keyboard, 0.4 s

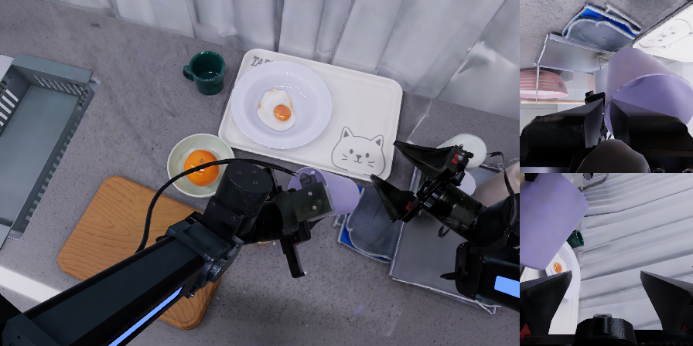R 207 562 229, -78 2 63, 17 -95 25, 84. L 98 605 156, 80 56 23, -25 -3 97, 6. Camera 778, 1 93 36, 100 -1 0

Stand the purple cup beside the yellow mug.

R> d14 r10 s6 i2 e3 l5 L> d9 f23 s17 k3 j16 x6
